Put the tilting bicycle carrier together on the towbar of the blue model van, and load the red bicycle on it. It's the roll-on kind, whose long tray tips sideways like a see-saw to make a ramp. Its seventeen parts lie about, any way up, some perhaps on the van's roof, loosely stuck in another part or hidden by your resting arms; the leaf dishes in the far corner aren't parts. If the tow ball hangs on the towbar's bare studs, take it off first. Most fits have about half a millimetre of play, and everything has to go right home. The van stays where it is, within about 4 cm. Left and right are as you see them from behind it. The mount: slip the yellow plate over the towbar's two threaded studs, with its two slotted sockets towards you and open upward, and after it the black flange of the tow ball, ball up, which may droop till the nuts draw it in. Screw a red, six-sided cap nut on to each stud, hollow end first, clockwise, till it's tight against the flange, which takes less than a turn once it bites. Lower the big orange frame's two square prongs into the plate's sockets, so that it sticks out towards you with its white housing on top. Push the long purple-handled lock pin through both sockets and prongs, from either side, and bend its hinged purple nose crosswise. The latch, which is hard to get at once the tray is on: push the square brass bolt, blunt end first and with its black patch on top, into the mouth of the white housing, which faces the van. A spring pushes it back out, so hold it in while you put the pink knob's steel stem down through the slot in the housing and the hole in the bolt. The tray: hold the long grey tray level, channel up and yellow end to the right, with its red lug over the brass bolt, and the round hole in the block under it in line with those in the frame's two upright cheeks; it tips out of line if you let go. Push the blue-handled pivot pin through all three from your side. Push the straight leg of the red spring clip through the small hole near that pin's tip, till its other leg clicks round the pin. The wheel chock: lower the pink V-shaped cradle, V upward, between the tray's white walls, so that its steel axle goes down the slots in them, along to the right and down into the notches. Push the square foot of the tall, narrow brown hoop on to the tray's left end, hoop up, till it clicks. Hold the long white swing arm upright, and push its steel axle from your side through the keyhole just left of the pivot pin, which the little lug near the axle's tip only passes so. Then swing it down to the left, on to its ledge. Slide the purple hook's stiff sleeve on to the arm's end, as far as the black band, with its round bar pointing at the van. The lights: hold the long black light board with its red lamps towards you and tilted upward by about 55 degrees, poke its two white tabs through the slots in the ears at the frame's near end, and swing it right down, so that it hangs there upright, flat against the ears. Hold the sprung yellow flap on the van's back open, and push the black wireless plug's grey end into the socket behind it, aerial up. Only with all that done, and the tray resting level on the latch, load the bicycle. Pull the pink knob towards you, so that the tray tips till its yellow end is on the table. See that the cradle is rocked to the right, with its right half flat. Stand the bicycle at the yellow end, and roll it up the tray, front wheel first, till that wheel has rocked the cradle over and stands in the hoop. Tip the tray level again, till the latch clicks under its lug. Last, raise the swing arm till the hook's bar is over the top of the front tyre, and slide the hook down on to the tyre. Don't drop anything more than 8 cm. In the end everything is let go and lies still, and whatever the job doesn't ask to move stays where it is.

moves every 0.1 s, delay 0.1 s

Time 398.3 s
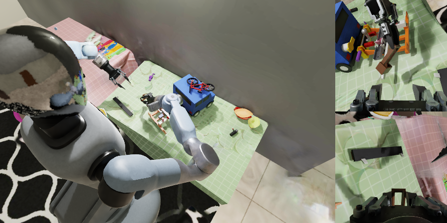C557 R461746435440559554484425564023e535689310 L440740454567566468432540439049e338641422

R503490496491511511490
R504490496491511511490
R503490496492511511490
R504491496492512511490
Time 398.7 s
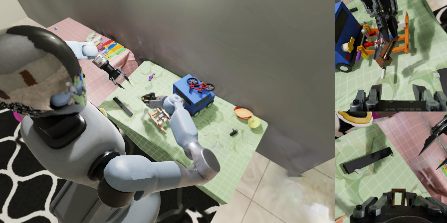C557 R463743434440557556505432573023e535690306 L440740454567566468432540439049e338641422

R503492495492510510490 L512500491498498500500
R502492496493509509490 L524500482496495500500
R502493497495507507490 L525498481495496500500
R501495496494507507490 L525505480495496500500
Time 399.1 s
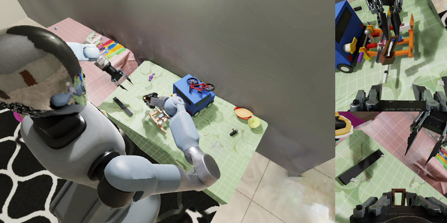C557 R464740433441555559524442578023e535693302 L446740449569566468435536434049e338642422

R503494497493508508490e495509491 L527511481496495500500e506510504
R502494497495507508490e495509491 L525512478496496500500e506511504
R501497498496506507490 L521511484497497499500
R501500498496505505490 L517511488497497499500
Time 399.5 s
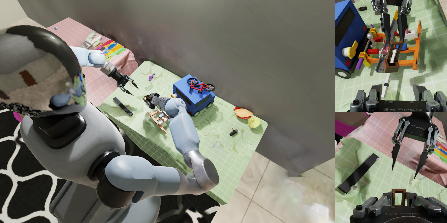C557 R466739432442554561538452579023e533695299 L455744443571564470439533428049e340645424

R501499499497504504490 L513511491497497500500
R501499499498503504490 L510510491
R501499499498503503490 L509507493498499500500
R500500499498503502490 L508505494
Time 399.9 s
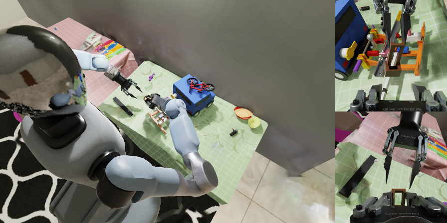C557 R467739431442554562544457579023e533696297 L460748440571563470441531425049e343647425

R499499499499502502490 L506505496499498500500
L505504498
R500502500497503504490 L503502497
R499504501495506506490 L502500499
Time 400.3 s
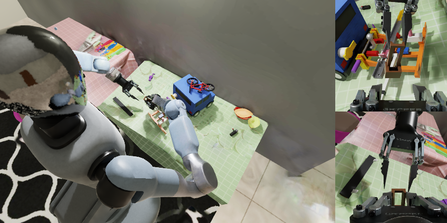C557 R467739431443553562550462578023e532697296 L461749439572563471443530424049e344647426

R499506501494507507490
R498505500496505506490
R499502501498503502490
hold
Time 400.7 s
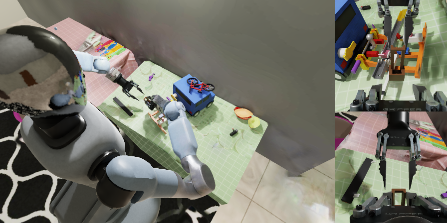C557 R467741431444554563557469576023e530699296 L461749439572563471443530424049e344647426

R498498501
hold
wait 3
L508504495499500500500
L514507490
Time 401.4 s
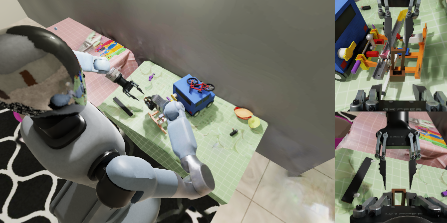C557 R467741431444554563557469576023e530699296 L463750439572563471443530423049e345648426

L514507489499501499500
L510507492
L508507495
L506506496
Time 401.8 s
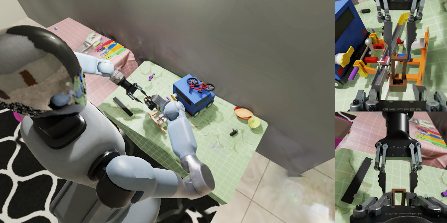C557 R466741431444554563557469576023e530699296 L468752435573562470443530424049e348650428

L502505498
L501505499
L502505499
L504505498
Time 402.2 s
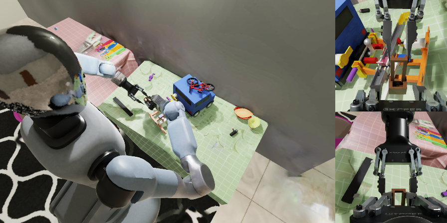C557 R466741431444554563557469576023e530699296 L470753434573562470443530424049e349651429

L503505498
L503505498
L501504499
L500503500
